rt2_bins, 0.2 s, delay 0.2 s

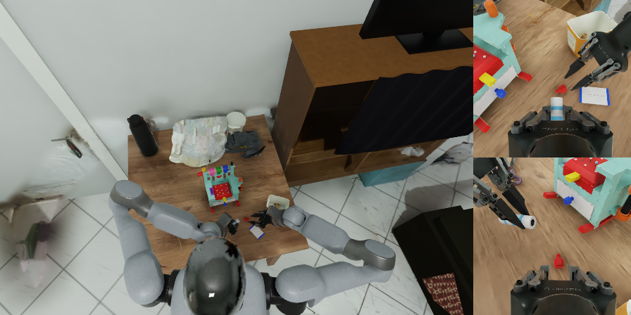R 374 -122 36, 22 60 -77, 94 -34 1, 32. L 338 -46 88, 45 -37 -82, -64 -77 -1, 20. Camera -81 -37 1403, 52 0 -86, 3 -100 2

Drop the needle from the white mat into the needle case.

0 114 116 126 129 129 104 231 128 128 128 128 128 128 255
